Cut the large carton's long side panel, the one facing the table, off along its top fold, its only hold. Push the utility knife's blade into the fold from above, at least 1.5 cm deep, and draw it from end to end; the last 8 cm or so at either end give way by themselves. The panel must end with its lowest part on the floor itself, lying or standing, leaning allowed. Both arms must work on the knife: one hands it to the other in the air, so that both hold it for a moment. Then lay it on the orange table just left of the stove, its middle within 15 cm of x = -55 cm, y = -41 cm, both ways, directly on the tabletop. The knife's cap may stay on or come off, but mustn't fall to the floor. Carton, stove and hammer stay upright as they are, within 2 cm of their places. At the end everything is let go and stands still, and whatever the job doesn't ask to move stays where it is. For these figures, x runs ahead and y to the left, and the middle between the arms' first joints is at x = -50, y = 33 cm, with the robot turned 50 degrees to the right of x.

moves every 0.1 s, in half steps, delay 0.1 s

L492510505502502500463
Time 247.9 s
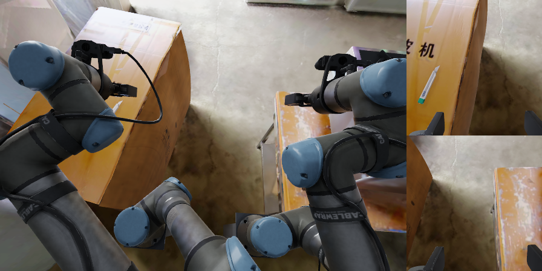C566 R577634334504588546600498493088 L435633341503587548600501492087

L485522509504504500463
L465550519512508497464
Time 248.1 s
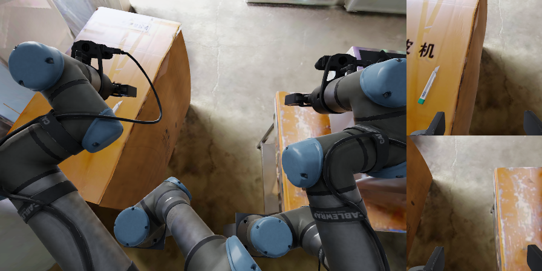C566 R577634334504588546600498493088 L435634342503587549600501492078

L452570526516510495480
L433596537522512494500
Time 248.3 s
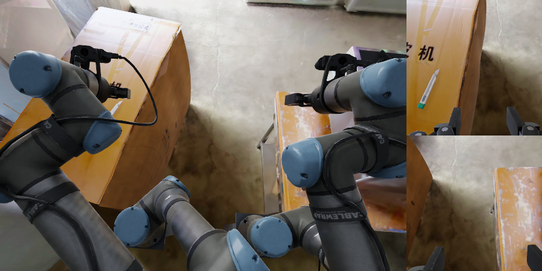C566 R577634334504588546600498493088 L432639344506585552599500489052

L425608542524514494500
L419620544527516492500
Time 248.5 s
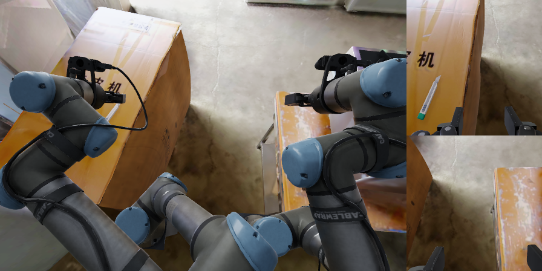C566 R577634334504588546600498493088 L425648347509581557599499485050

L419618544527518492500
L419618546527518492500
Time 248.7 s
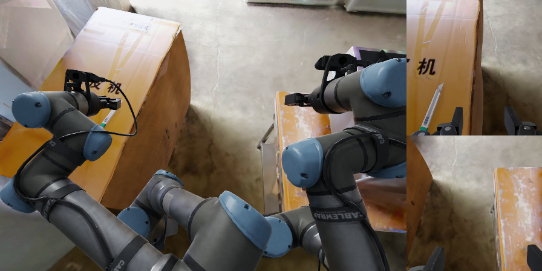C566 R577634334504588546600498493088 L418659351514576564598498480050

L417618546526518494500
L417620544525516492500
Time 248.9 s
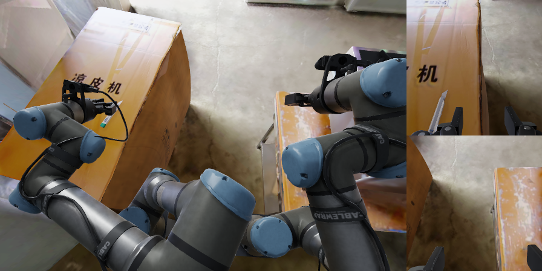C566 R577634334504588546600498493088 L411670355520570569597498474050

L419620544526516494500
L423618542525516492500
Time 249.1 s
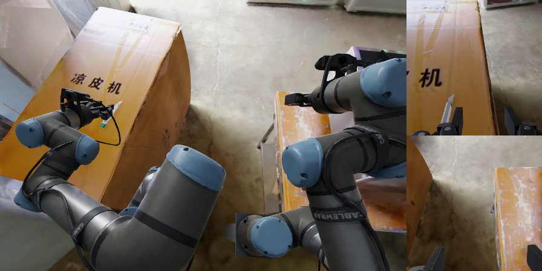C566 R577634334504588546600498493088 L403680359525563573595498469050

L427616540524516494500
L436612533518512495500
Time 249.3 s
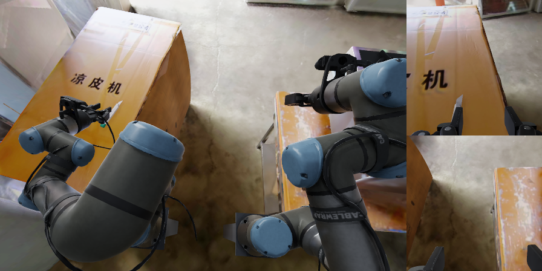C566 R577634334504588546600498493088 L396691363530557577593499464050

L444608530514508497500
L461594521508504497500
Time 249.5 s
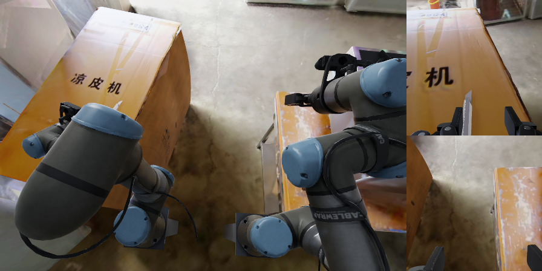C566 R577634334504588546600498493088 L390702366534552578592500460050

L471582514
L484554507
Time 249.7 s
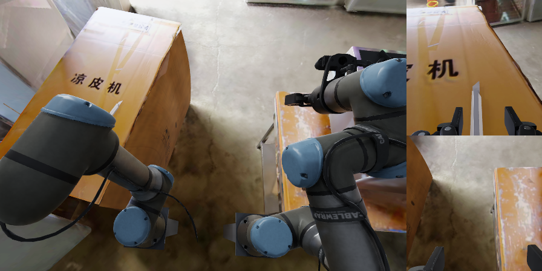C566 R577634334504588546600498493088 L387710368535550579591500459050

L488536505
L494514502
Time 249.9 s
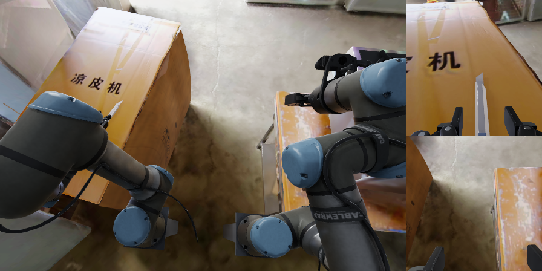C566 R577634334504588546600498493088 L386715369536550579591500459050

L496506502
hold
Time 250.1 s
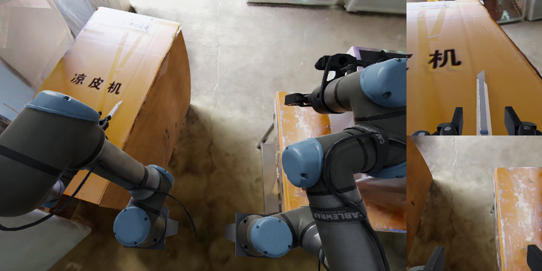C566 R577634334504588546600498493088 L385717369536550579591500459050

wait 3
L500508500
L502516500
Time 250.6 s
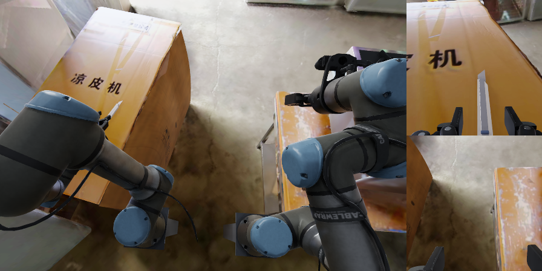C566 R577634334504588546600498493088 L385717369535550579591500459050

L504522500
L504522500
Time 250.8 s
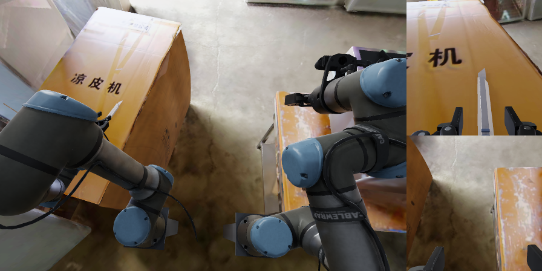C566 R577634334504588546600498493088 L385718369535550579591500459050

L504522500
L504522500
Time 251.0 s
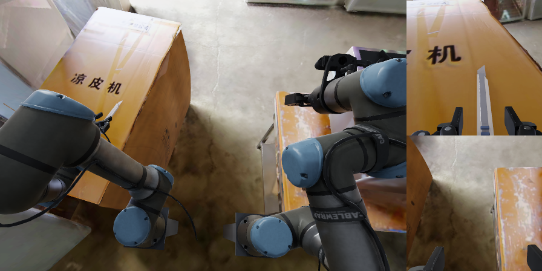C566 R577634334504588546600498493088 L385720369535550579591500459050

L504516500
L502510500
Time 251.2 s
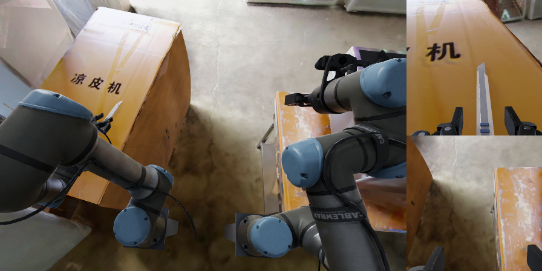C566 R577634334504588546600498493088 L385722369535550579591500459050

L502506500
L502508500
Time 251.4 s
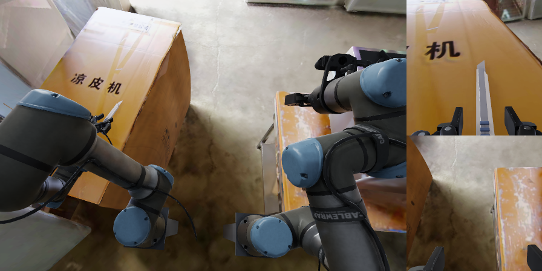C566 R577634334504588546600498493088 L385723369535550579591500459050

L502508500
L502508500
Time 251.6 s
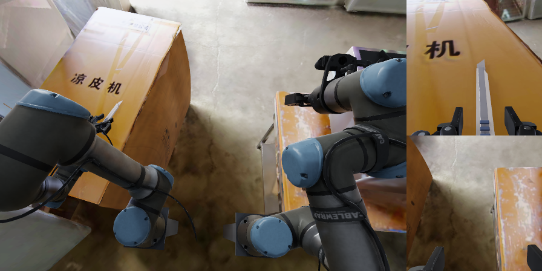C566 R577634334504588546600498493088 L385723369535550579591500459050

L502506500
L502508498
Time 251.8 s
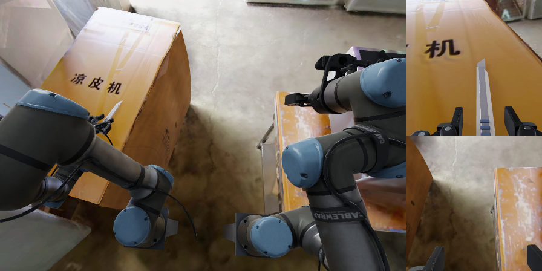C566 R577634334504588546600498493088 L385724369535550579591500459050

L502510498
L500500500
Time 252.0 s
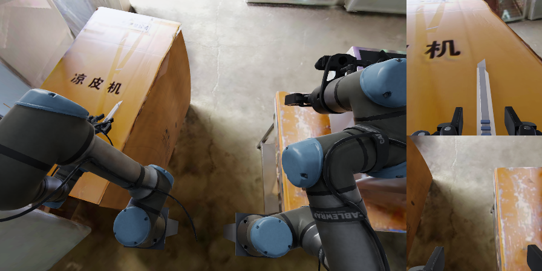C566 R577634334504588546600498493088 L385724369535549580591500459050

L500500500500500500500
L500498498
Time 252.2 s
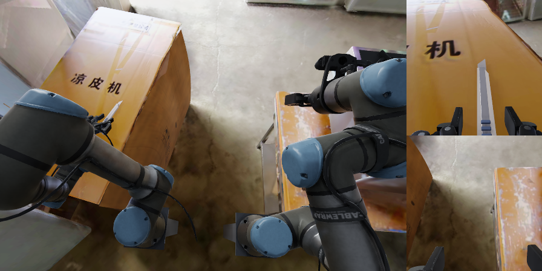C566 R577634334504588546600498493088 L385724369535549580591500459050

hold
L502498498498500500460
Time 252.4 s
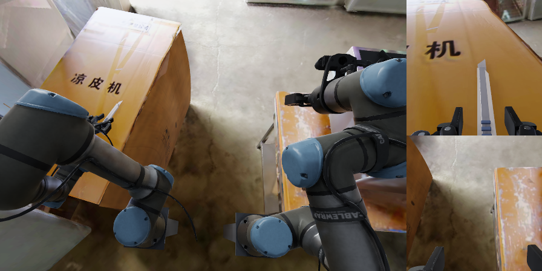C566 R577634334504588546600498493088 L385724369535549580591500459050

L504498496498500500460
L504498496498500500460
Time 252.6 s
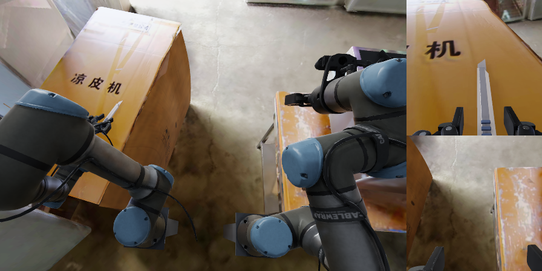C566 R577634334504588546600498493088 L385723369535549580591500459040

L502500498498500500468
L500500500498500500479
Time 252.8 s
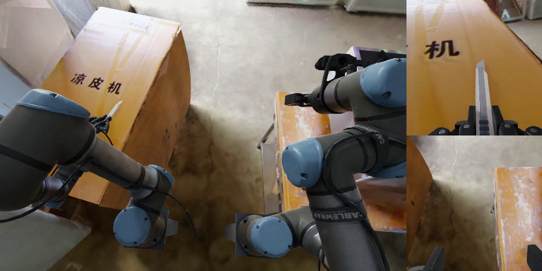C566 R577634334504588546600498493088 L386723369535550579591500459020

L500500500500500500480
L500500498500500500480
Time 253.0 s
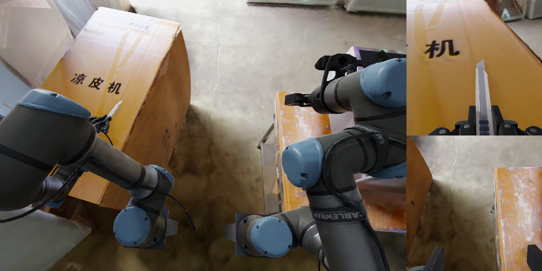C566 R577634334504588546600498493088 L386723369535550579591500459020

hold
hold
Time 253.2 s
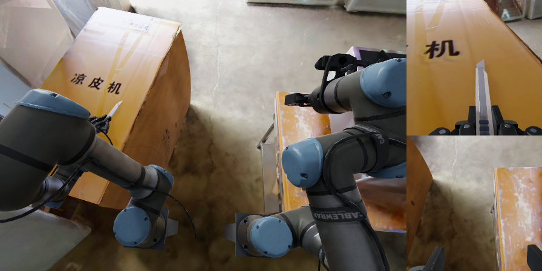C566 R577634334504588546600498493088 L386723369535550579591500459020

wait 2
L502488502
L502478506500502504490
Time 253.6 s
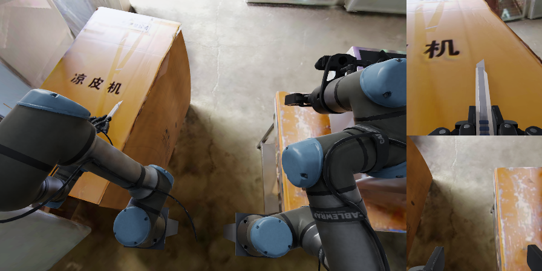C566 R577634334504588546600498493088 L386723369535550579591500459020

L509452519499504510490
L512434529497508516490
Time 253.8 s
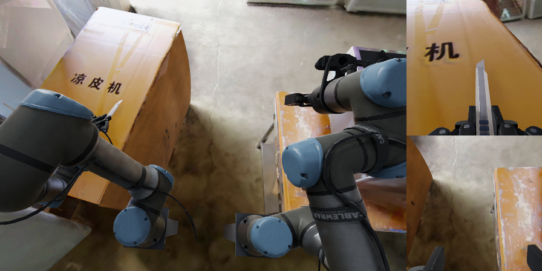C566 R577634334504588546600498493088 L386721370535551579591501459020

L525422560496512528490
L532426584497516536490
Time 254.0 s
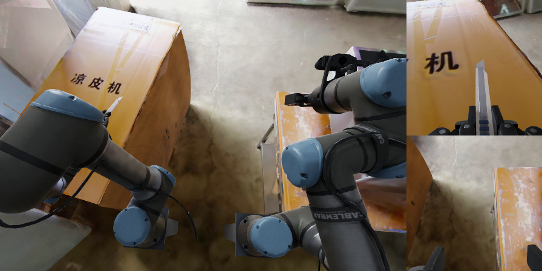C566 R577634334504588546600498493088 L388715373534554577590506456020

L549442621495522546490
L554454636494524551490
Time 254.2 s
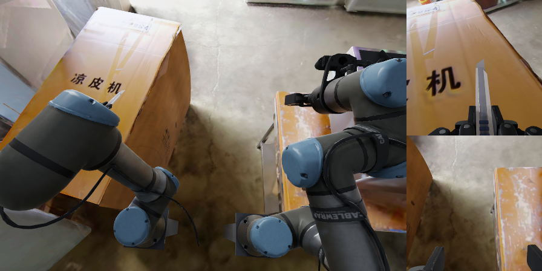C566 R577634334504588546600498493088 L391708381531559575586516451020

L565464652492526555490
L567466651492524555490
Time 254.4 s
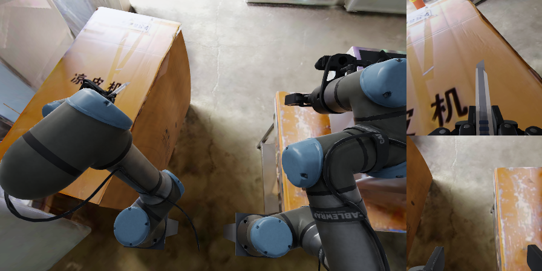C566 R577634334504588546600498493088 L396704394527565571578529444020

L574468655492524557490
L576468655494524557490
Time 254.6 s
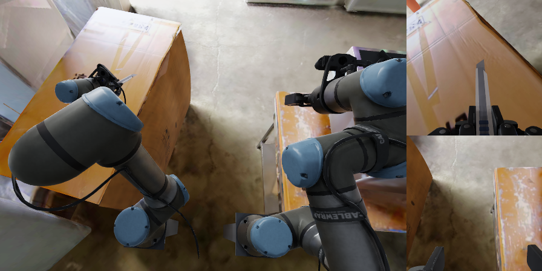C566 R577634334504588546600498493088 L402701408520571567567540438020

L582468654494526557490
L586470654492526555490
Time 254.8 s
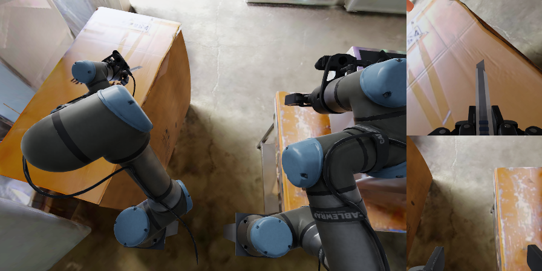C566 R577634334504588546600498493088 L409698422512575565554550432020

L590472654492526555490
L592474654492524555490
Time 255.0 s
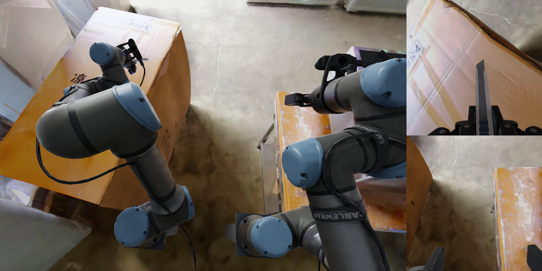C566 R577634334504588546600498493088 L417695436503578562539556427020

L595478651492526555490
L597480651492526557490
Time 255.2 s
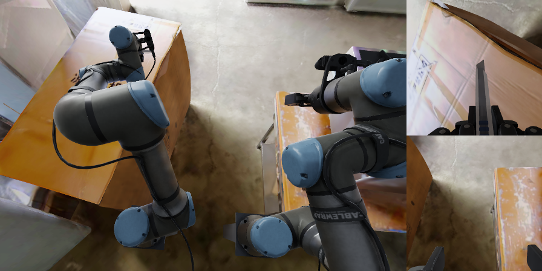C566 R577634334504588546600498493088 L425693450494580560523560423020

L597486647492526555490
L597490645494524553490
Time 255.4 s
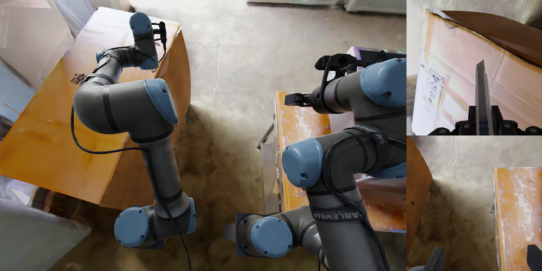C566 R577634334504588546600498493088 L434691464485579559505560420020

L584506634493520545490
L571520623495516536490
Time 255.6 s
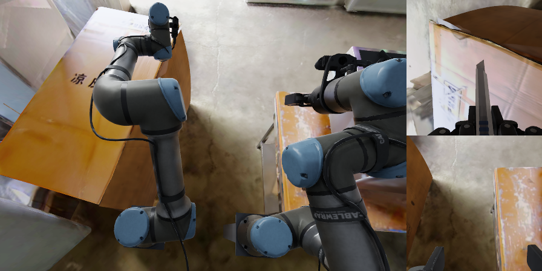C566 R577634334504588546600498493088 L443690477476577559490558419020

L545534597496512524490
L532538580497508518490
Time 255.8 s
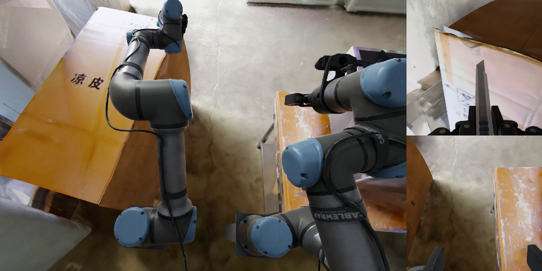C566 R577634334504588546600498493088 L448692488471575559480555419020

L516532551499506510490
L513522535498502506490
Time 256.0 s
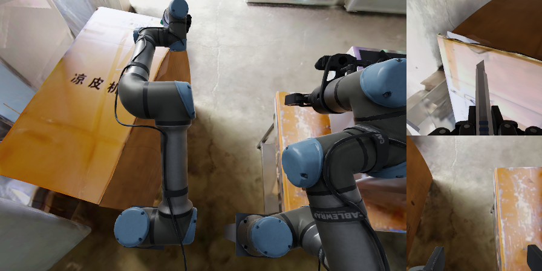C566 R577634334504588546600498493088 L451695494468574559475554419020

L505512514
L505508508
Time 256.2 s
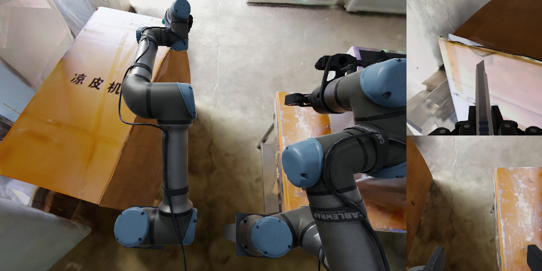C566 R577634334504588546600499493088 L451696497467574559474553419020

L502506502
L502504502
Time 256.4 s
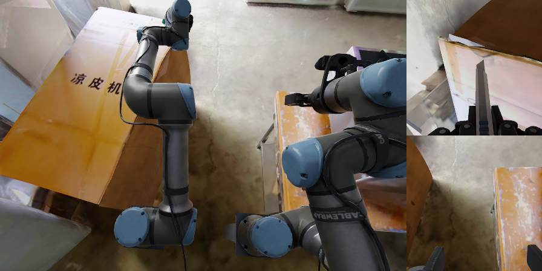C566 R577634334504588546600499493088 L451697497467574559474553419020

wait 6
L504506500500502500490
L510512499
L510516503
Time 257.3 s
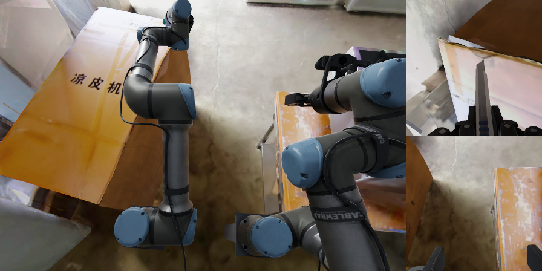C566 R577634334504588546600499493088 L452698497468574559473553419020

L506518506
L503518510
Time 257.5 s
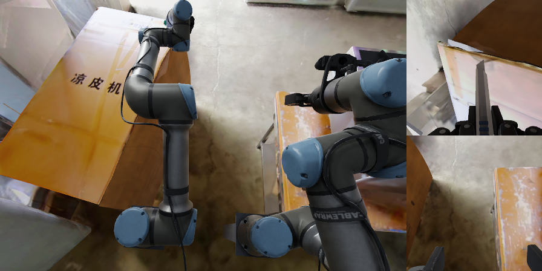C566 R577634334504588546600499493088 L453699498468574559473553419020

L503516510
L503514510
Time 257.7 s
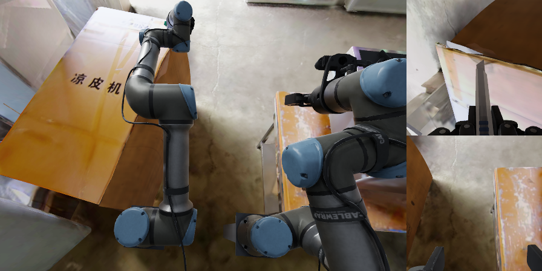C566 R577634334504588546600499493088 L453701499468574559473553419020

L503516508
L503516508
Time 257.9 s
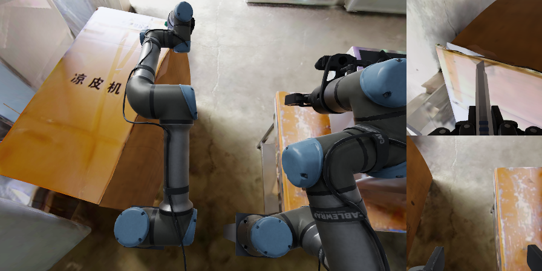C566 R577634334504588546600499493088 L454702499468574559473553419020

L503518510
L503520510
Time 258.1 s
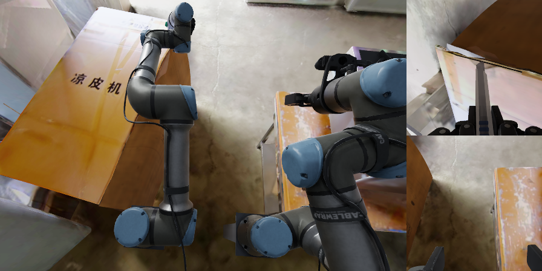C566 R577634334504588546600499493088 L454703500468574559473553420020

L503520510
L500514506
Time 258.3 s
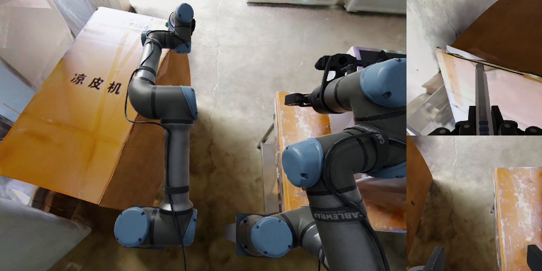C566 R577634334504588546600499493088 L454705501468574559473553420020

L500508502
hold
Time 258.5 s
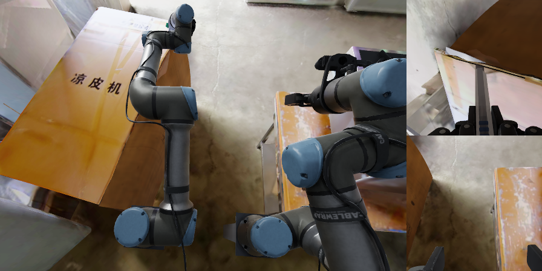C566 R577634334504588546600499493088 L454706502468574559473553420020

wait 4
L497502492
L495502484
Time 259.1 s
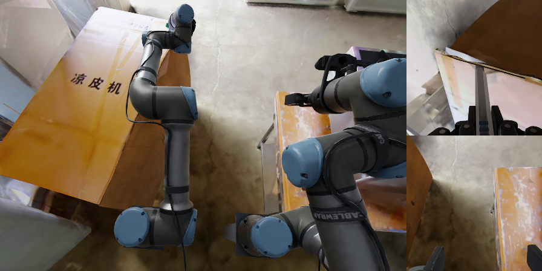C566 R577634334504588546600499493088 L454706502468574559473553419020

L492498467496500500490
L487488455
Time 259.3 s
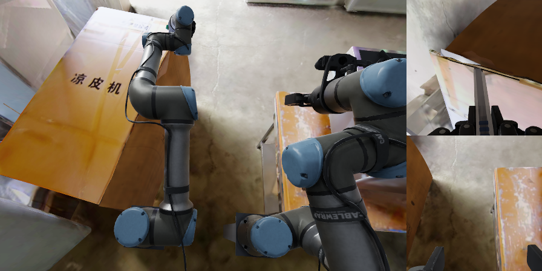C566 R577634334504588546600499493088 L454707500468574559473552419020

L483488435494498502490
L481488427494498502490
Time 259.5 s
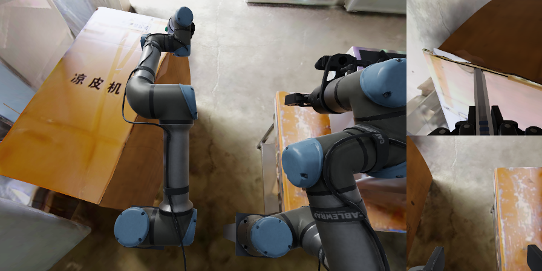C566 R577634334504588546600499493088 L453707495468575557473550418020

L478484417492496503490
L476484416492496503490
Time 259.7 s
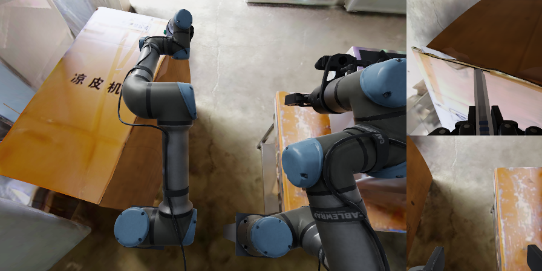C566 R577634334504588546600499493088 L451707488466577555473548416020

L475484410492496503490
L475484406492496503490
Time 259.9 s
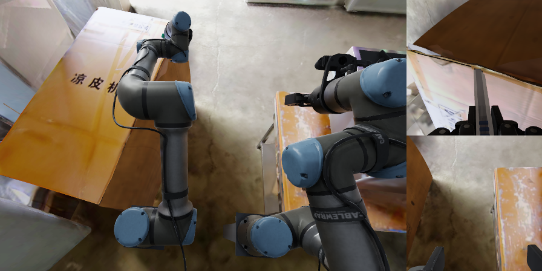C566 R577634334504588546600499493088 L449706480465578552474545415020

L473486402490496503490
L473492400488496505490
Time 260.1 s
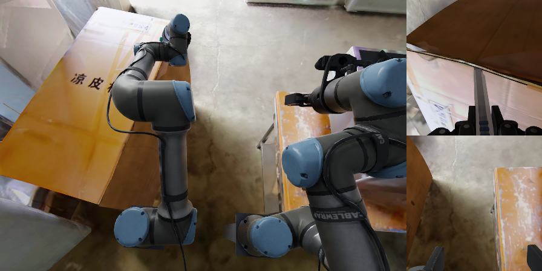C566 R577634334504588546600499493088 L447705471464579549474543413020

L473490400490496505490
L473486402490498503490
